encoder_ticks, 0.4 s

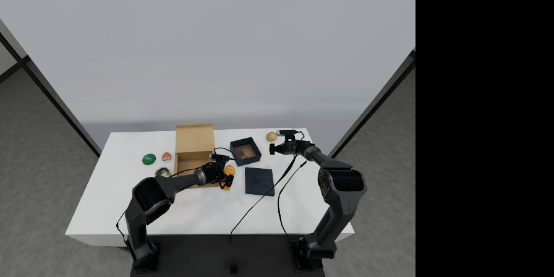R joints -5 109 -67 7 20 -8, 461 -315 174, 55 1 -83, 1 100 2, 99. L joints -53 110 -73 30 44 -50, 311 27 167, 42 -3 -91, 33 94 12, 99. Camera -123 48 966, 64 2 -76, 0 -100 -3
1988,3292,1290,2124,2280,1958,99,1445,3294,1221,2386,2553,1478,99

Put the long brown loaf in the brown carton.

1978,3421,1141,2093,2291,1990,99,1432,3450,1032,2358,2621,1515,93
